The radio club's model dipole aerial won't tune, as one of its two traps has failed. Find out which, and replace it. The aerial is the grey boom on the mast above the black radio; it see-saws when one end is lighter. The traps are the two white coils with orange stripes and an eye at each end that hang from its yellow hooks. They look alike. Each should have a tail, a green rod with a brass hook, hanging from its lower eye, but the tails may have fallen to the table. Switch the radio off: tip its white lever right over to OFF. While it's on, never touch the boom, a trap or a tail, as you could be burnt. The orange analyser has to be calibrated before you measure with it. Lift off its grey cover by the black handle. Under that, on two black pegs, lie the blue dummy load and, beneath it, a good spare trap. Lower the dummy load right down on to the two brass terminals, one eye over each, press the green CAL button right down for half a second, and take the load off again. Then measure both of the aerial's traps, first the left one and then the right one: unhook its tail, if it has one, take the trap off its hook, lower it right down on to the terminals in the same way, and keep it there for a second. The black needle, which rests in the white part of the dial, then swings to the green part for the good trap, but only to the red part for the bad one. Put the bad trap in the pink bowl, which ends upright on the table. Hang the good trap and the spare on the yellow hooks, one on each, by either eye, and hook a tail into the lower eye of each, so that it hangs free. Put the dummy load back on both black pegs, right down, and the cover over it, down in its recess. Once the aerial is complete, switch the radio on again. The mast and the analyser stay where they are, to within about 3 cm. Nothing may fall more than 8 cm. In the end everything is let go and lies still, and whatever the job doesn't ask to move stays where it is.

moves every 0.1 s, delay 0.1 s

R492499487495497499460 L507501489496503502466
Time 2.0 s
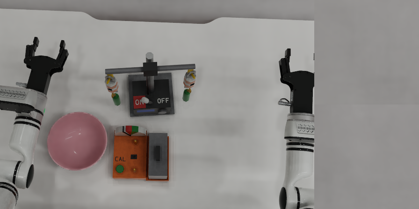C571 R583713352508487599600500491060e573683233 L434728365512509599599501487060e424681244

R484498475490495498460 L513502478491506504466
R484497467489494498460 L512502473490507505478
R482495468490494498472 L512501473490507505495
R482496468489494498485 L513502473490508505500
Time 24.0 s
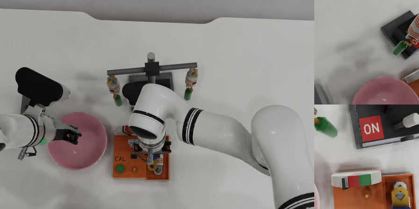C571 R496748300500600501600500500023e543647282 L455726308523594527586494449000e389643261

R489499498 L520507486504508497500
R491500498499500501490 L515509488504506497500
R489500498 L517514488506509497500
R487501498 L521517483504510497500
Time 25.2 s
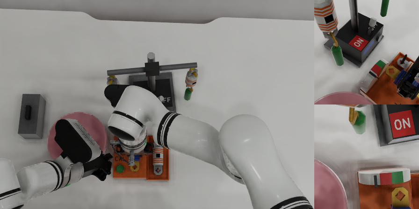C571 R486750300497600500600503500023e533647279 L473741295543584533563498423000e390658247

R500502499 L505511493502503499500
L504510494501503499500
L503508495501502499500
Re497494501 L503506497
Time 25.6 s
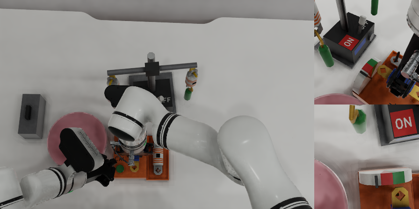C571 R486751300497600500600503500023e532647279 L475745293545583533560499420000e391660245

Re497493501 L503507496501502500500
R501499503 L503507496
L502507496501502499500
L501505497
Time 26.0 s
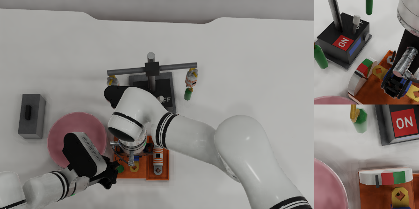C571 R486751300497600501600503500023e532646279 L477747292547582533557500418000e392661244

L499503498
L498501499
hold
hold
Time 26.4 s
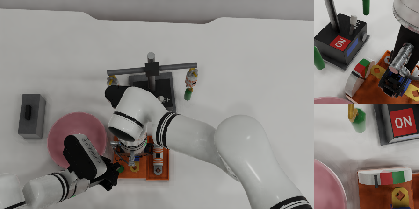C571 R486751299497600500600503500023e532646279 L477748291548581533557500418000e392661243

hold
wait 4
R499502499499500501490 L502505502
R499505498498500503490 L504510503
R500508499 L504510503
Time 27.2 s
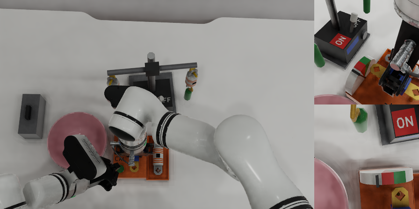C571 R486752299495600499600505500023e532646279 L477750291547582533557500418000e392662243

R501508499 L505508503
R499505498 L503505502
R500505498 L503504502
R500506499 L503505503
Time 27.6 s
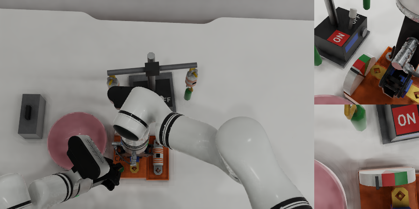C571 R486754300494600499600506500023e533647278 L478753292547582533557500418000e394664244

R500505498 L503504502
R499505499 L503504502
R500506499 L503505503
R500506499 L503503502
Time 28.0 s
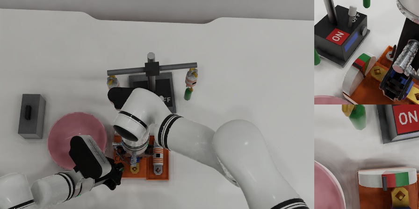C571 R486756299494600499600506500023e532649277 L478755293547582533557500418000e395665244

R500506499 L502500501
R500504499
R500502499
hold
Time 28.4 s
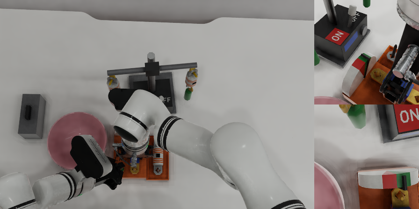C571 R486757299494600499600506500023e531649277 L479755293547582533557500418000e396665244

hold
L501503501
L501506500
L500506500
L500506500
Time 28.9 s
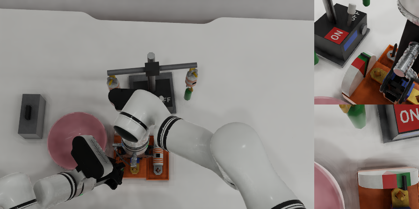C571 R486757299494600499600506500023e531649277 L479756293547582533557500418000e396666244

L500507500
L500507499
L498505499
L498504499
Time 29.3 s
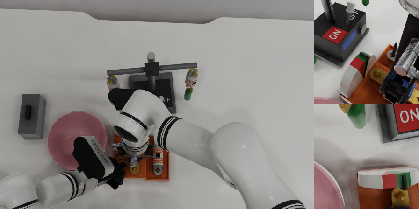C571 R486757299494600499600506500023e531649277 L480758293548581533557500418000e397667244

L497503499
L497503499
L498502499
L497502499
L497502499
L498502499
L498502499
L498502499
L498502499
L498501499
L498501499
L498501499
L498501499
L498501499
L498501499
L498501499
L493488496
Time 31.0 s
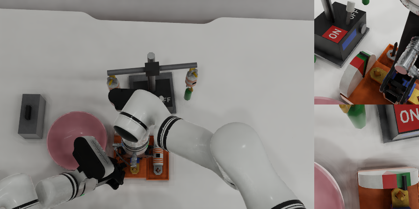C571 R486757299494600499600506500023e531649277 L480758293548581533557500418000e396666243

L487474493501499500500
L488465494502498499500
L497474498502499498500
R500495499 L496474505506497495500
